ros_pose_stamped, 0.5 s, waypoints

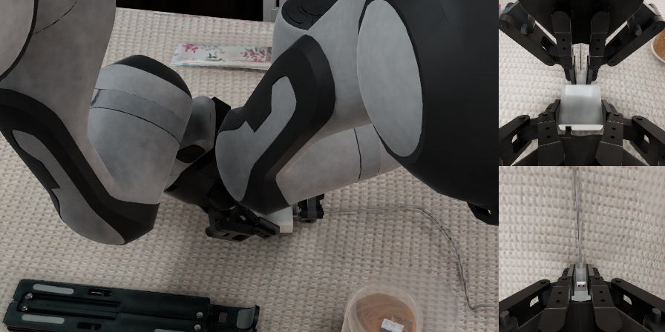R 452 -73 30, 0 -3 -100, -99 -11 1, 13. L 446 -21 20, 7 -72 -69, -99 -11 1, 45. Camera -92 -59 868, 58 6 -81, 11 -99 0
right_pose: {position: {x: 0.4516, y: -0.0734, z: 0.0299}, orientation: {x: 0.743, y: -0.669, z: 0.008, w: 0.012}}
right_gripper: {position: 0.0135}
left_pose: {position: {x: 0.4458, y: -0.0213, z: 0.0202}, orientation: {x: 0.685, y: -0.613, z: 0.291, w: 0.264}}
left_gripper: {position: 0.0455}

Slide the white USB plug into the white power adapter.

right_pose: {position: {x: 0.4516, y: -0.0682, z: 0.0299}, orientation: {x: 0.744, y: -0.668, z: 0.008, w: 0.010}}
right_gripper: {position: 0.0001}
left_pose: {position: {x: 0.4459, y: -0.0244, z: 0.0202}, orientation: {x: 0.684, y: -0.614, z: 0.291, w: 0.264}}
left_gripper: {position: 0.0056}
